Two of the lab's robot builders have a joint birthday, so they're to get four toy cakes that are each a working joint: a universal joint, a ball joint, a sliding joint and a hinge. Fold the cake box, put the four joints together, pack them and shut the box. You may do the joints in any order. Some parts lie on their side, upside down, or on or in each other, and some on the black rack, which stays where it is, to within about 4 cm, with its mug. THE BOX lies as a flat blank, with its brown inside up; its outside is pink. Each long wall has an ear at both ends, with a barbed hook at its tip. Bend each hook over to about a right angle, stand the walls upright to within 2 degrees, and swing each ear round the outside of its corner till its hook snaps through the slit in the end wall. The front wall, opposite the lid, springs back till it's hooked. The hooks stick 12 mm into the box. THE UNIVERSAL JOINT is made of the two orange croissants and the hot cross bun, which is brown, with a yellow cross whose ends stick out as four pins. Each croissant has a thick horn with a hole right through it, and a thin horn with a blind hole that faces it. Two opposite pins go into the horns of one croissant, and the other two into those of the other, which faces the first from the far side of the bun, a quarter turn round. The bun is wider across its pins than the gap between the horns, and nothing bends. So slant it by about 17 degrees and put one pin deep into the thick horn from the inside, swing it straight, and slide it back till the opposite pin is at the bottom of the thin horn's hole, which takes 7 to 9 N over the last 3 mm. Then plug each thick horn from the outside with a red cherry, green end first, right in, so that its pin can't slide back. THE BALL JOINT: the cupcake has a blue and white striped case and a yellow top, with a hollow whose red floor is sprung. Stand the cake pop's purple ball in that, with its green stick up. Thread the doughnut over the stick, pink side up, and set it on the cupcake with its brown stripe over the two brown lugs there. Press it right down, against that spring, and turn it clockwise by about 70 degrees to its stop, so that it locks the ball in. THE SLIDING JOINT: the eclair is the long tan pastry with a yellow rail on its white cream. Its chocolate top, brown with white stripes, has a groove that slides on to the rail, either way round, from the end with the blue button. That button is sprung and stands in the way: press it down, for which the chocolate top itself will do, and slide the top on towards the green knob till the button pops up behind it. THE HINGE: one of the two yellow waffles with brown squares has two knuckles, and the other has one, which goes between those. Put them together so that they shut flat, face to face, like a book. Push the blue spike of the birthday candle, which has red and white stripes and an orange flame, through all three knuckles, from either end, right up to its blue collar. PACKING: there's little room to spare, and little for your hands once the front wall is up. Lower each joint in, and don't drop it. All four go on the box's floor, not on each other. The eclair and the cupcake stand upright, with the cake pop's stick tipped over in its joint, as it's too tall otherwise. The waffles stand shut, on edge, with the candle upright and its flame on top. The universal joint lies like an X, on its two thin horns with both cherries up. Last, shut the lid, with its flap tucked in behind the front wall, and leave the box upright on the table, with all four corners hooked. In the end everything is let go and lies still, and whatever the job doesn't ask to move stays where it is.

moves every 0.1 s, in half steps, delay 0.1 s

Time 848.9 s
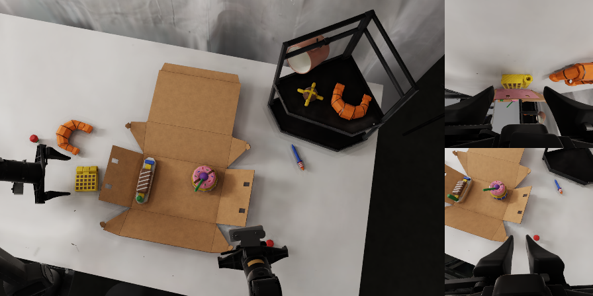C574 R517778272492586550599500516025 L390806319571570508492497600100

L504496498
L520510498499504490500
L530520497495506485500
L536524498496508483500
L532518497497508486500
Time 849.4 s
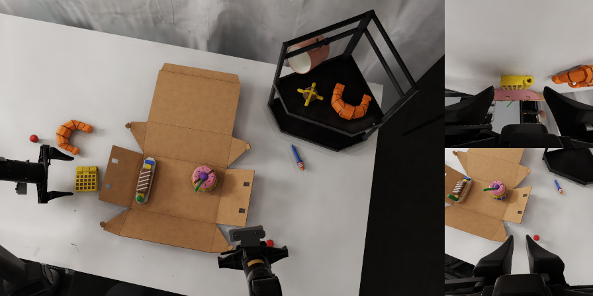C574 R517778272492586550599500516025 L393809319574567505494499600100

L528514499499506490500
L524510498501504494500
L520508498
L514506499
